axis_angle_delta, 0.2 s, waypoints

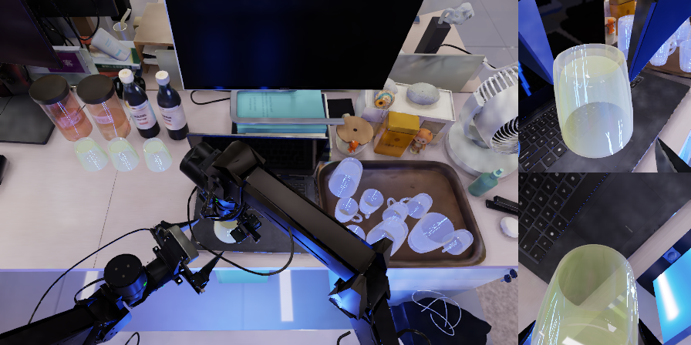R 286 13 163, 12 3 -99, -76 -65 -11, 59. L 249 64 140, 65 -74 -19, -76 -63 -14, 85. Camera -4 -29 847, 51 -3 -86, -1 -100 2

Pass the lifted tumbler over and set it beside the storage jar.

right position: 0.2 -0.1 -0.1; rotation: -0.65 -0.61 -0.45 0.9; gripper: 1.8
left position: 0.2 0.0 0.1; rotation: -0.29 0.05 0.96 0.4
